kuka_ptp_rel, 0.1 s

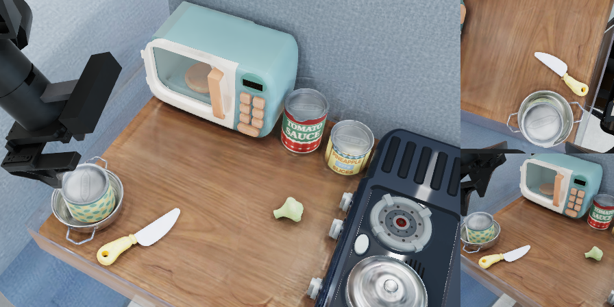R joints 37 96 71 -71 22 113, 245 152 102, 15 -36 -92, -96 -28 -5, 74. Camera 18 -218 623, 52 28 -81, 47 -88 0

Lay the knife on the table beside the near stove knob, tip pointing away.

PTP_REL {A1 -1.63, A2 -2.62, A3 -2.44, A4 1.90, A5 -0.51, A6 -5.73}
GRIP(72.0)
